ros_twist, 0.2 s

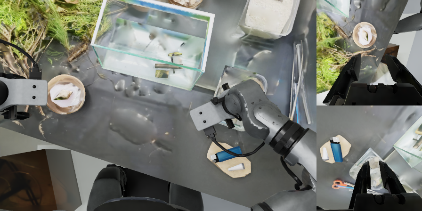R 253 -174 85, 0 8 -100, 90 43 3, 21. L 257 251 158, 4 -23 -97, -100 -2 -4, 55. Camera 146 5 850, 15 -4 -99, 1 -100 5

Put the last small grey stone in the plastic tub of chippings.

right_twist: {linear: {x: 0.031, y: -0.099, z: -0.017}, angular: {x: -0.10, y: 0.06, z: -0.63}}
right_gripper: {position: 0.016}
left_twist: {linear: {x: 0.000, y: 0.000, z: 0.000}, angular: {x: 0.00, y: 0.00, z: 0.00}}
left_gripper: {position: 0.055}
